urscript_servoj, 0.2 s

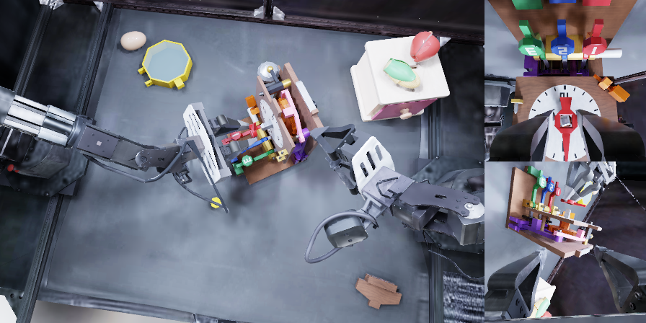R joints 21 -24 41 -55 54 -9, 27 -127 225, 48 62 -62, 32 53 78, 67. L joints -5 5 40 102 31 55, 66 3 131, 44 -73 -52, 86 51 0, 22. Camera -128 -18 718, 23 4 -97, 13 -99 -1
servoj([0.3646, -0.4172, 0.7107, -0.9637, 0.9456, -0.1552]) # right
rq_move(3) # right
servoj([-0.0926, 0.0859, 0.6924, 1.7804, 0.5355, 0.9648]) # left
rq_move(172) # left

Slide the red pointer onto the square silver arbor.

rq_move(0) # right
servoj([-0.0750, 0.1035, 0.6688, 1.8077, 0.5236, 0.9568]) # left
rq_move(211) # left
